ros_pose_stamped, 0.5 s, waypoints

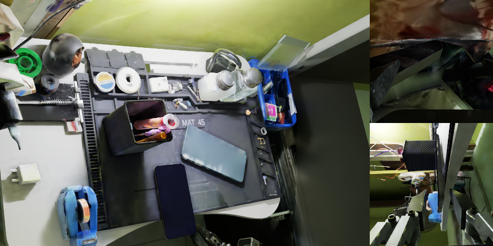R 136 -261 10, 76 65 -1, 0 -1 -100, 32. L 420 570 173, 50 -28 -82, -48 -88 1, 101. Camera 149 209 697, 23 -56 -80, -15 -83 54
right_pose: {position: {x: 0.1361, y: -0.2606, z: 0.0104}, orientation: {x: -0.645, y: 0.296, z: -0.296, w: 0.639}}
right_gripper: {position: 0.0324}
left_pose: {position: {x: 0.4202, y: 0.5704, z: 0.1726}, orientation: {x: 0.924, y: -0.234, z: 0.290, w: 0.080}}
left_gripper: {position: 0.1014}

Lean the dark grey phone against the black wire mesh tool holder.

right_pose: {position: {x: 0.1438, y: -0.2537, z: 0.0109}, orientation: {x: -0.643, y: 0.297, z: -0.295, w: 0.641}}
right_gripper: {position: 0.0319}
